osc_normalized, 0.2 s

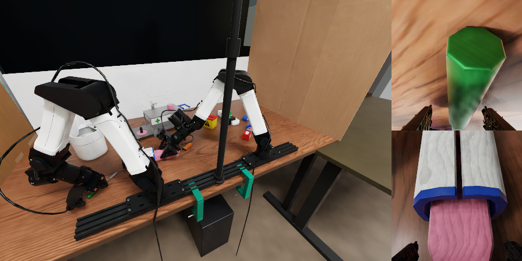R 232 173 42, 11 77 -63, 99 -14 0, 63. L 173 437 14, 33 -37 -87, 74 67 0, 34. Camera -386 284 528, 77 -37 -51, -43 -90 0

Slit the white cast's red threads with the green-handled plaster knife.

[0.001, 0.002, 0.002, 0.000, 0.000, 0.000, -0.30, 0.002, 0.000, -0.001, 0.000, 0.000, 0.000, 0.31]
